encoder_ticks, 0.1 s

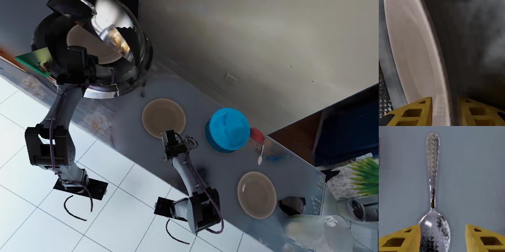R joints 31 85 51 -47 24 64, 264 -149 70, 33 -28 -90, -57 -82 4, 36. L joints 15 99 83 -17 5 93, 498 350 236, 83 13 -55, -54 -10 -84, 18. Camera -4 0 988, 42 -17 -89, 23 -93 28
2400,3014,2627,1513,2324,2772,36,2215,3173,2991,1849,2100,3102,18

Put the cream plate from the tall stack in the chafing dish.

2376,3032,2633,1529,2299,2752,36,2217,3175,2967,1875,2097,3099,18
